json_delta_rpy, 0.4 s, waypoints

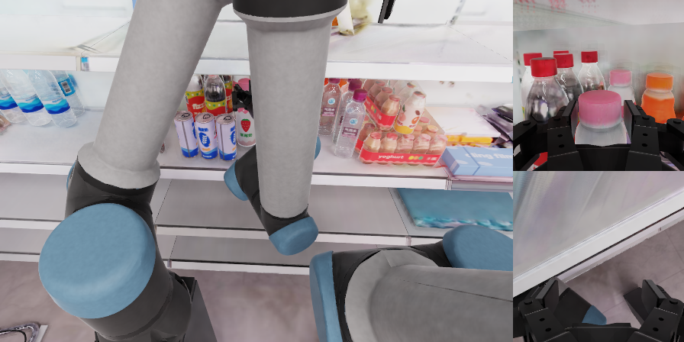R 320 -92 406, 27 -14 -95, -47 -88 0, 75. L 495 90 188, 91 42 -4, 42 -91 -1, 41. Camera -151 39 501, 73 3 -69, 5 -100 1

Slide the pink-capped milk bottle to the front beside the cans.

{"right": {"position": {"x": 0.1, "y": -0.1, "z": 0.2}, "grip": 0.88}, "left": {"position": {"x": -67.9, "y": -48.6, "z": -1.6}, "rotation": {"roll": -0.3, "pitch": -0.1, "yaw": -14.6}, "grip": 0.02}}
